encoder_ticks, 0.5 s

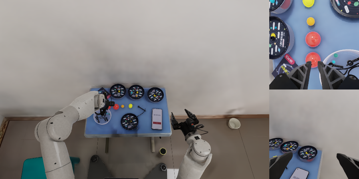R joints -92 -81 123 -128 -5 49 53, 453 -302 245, 93 27 -27, 28 -96 1, 82. L joints -24 -71 63 -75 -65 11 -29, 562 147 81, 28 -16 -95, -96 4 -29, 13. Camera 59 -31 1197, 50 -1 -87, 2 -100 2
1000,1122,3452,594,1985,2600,2654,82,1777,1235,2762,1195,1304,2173,1716,13

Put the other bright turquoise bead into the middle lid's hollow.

1000,1122,3452,594,1985,2600,2654,82,1752,1233,2806,1171,1387,2111,1682,11
